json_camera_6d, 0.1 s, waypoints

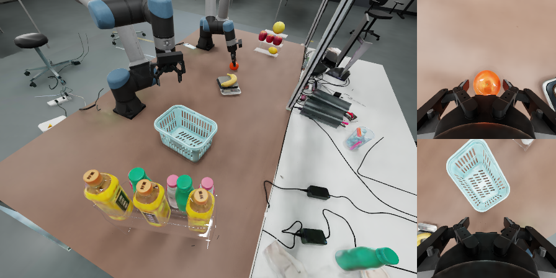R -174 -252 770, -8 62 78, -92 26 -30, 85. L 219 -629 1436, 28 63 73, -11 77 -63, 85. Camera 759, 7 -63 -78
{"right": {"position": [-0.174, -0.252, 0.770], "rotation": [0.388, 0.737, -0.553, -0.918, 0.260, -0.298], "gripper": 0.085}, "left": {"position": [0.219, -0.629, 1.436], "rotation": [0.955, -0.096, -0.281, -0.107, 0.771, -0.628], "gripper": 0.085}}

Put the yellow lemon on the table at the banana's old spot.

{"right": {"position": [-0.174, -0.252, 0.770], "rotation": [0.388, 0.737, -0.553, -0.918, 0.260, -0.298], "gripper": 0.085}, "left": {"position": [0.221, -0.638, 1.424], "rotation": [0.956, -0.107, -0.274, -0.096, 0.768, -0.634], "gripper": 0.085}}
